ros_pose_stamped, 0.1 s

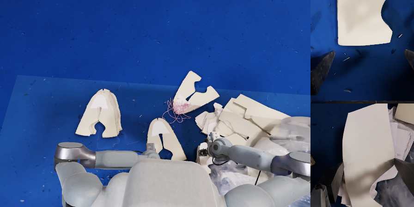R 256 -268 55, 2 5 -100, 11 -99 -4, 72. L 172 35 58, 1 -5 -100, 12 -99 5, 92. Camera 61 27 1447, 33 2 -94, 7 -100 1
right_pose: {position: {x: 0.2559, y: -0.2678, z: 0.0553}, orientation: {x: -0.998, y: -0.056, z: -0.010, w: 0.023}}
right_gripper: {position: 0.0716}
left_pose: {position: {x: 0.1720, y: 0.0346, z: 0.0579}, orientation: {x: 0.998, y: 0.058, z: 0.004, w: 0.026}}
left_gripper: {position: 0.0919}

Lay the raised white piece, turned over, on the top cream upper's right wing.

right_pose: {position: {x: 0.2571, y: -0.2685, z: 0.0863}, orientation: {x: -0.993, y: -0.057, z: -0.035, w: 0.102}}
right_gripper: {position: 0.0681}
left_pose: {position: {x: 0.1730, y: 0.0358, z: 0.0869}, orientation: {x: 0.994, y: 0.023, z: 0.016, w: 0.110}}
left_gripper: {position: 0.0855}
